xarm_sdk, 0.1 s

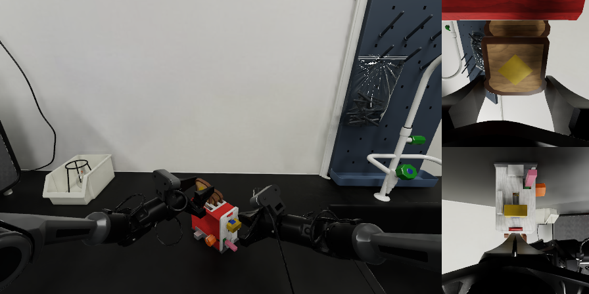R 444 -76 137, 65 67 -36, -72 70 0, 0. L 515 40 191, 71 -70 9, 70 71 0, 68. Camera -1 -16 531, 92 0 -39, 0 -100 0
right.set_servo_cartesian([444.0, -76.4, 136.9, -179.9, 68.8, -134.2])
right.set_gripper_position(0)
left.set_servo_cartesian([515.3, 39.8, 191.1, -0.1, 84.7, -44.6])
left.set_gripper_position(672)

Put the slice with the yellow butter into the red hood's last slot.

right.set_servo_cartesian([443.9, -76.4, 136.8, -179.7, 68.8, -134.0])
left.set_servo_cartesian([516.1, 39.9, 187.9, 1.3, 85.2, -43.1])
left.set_gripper_position(265)
